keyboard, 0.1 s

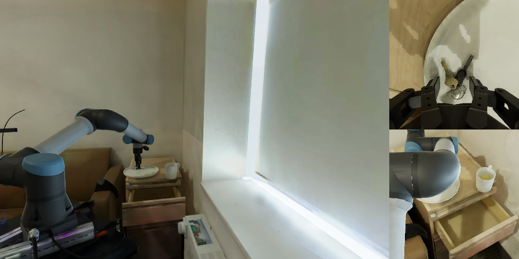R -456 507 1519, 0 100 0, 51 0 -86, 46. Camera 540, 0 13 99, 100 -2 0

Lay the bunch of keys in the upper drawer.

> f1 x1
